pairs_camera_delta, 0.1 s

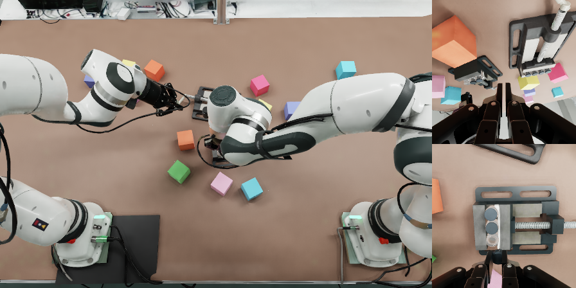R 25 21 998, 2 41 91, 99 -11 3, 15. L -138 -137 994, 65 29 71, 23 -96 18, 6. Camera 1035, -1 -36 -93

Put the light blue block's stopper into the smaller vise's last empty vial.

R: position x=-11 y=-1 z=+15 rotation rx=+0.8 ry=-0.4 rz=+0.7 | L: position x=+2 y=+5 z=+4 rotation rx=+2.4 ry=-11.8 rz=+5.6 grip=-1
